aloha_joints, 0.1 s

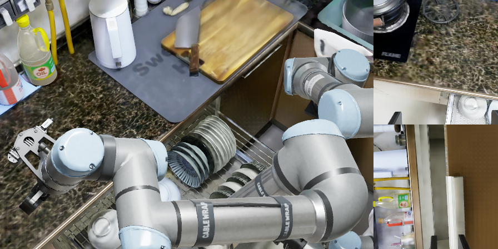R joints 37 -144 -94 -113 47 -94, 25 66 -46, 98 -17 -13, -12 7 -99, 24. L joints -45 -52 -110 -85 70 41, 375 483 420, 49 1 -87, 1 -100 -1, 88. Camera -149 730 1337, 32 -49 -81, -83 -55 0
[-0.777, -0.916, -1.926, -1.481, 1.220, 0.709, 1.00, 0.644, -2.508, -1.636, -1.969, 0.821, -1.642, 0.27]

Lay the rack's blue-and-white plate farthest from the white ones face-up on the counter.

[-0.777, -0.916, -1.926, -1.481, 1.220, 0.709, 1.00, 0.617, -2.332, -1.764, -1.742, 0.848, -1.755, 0.22]
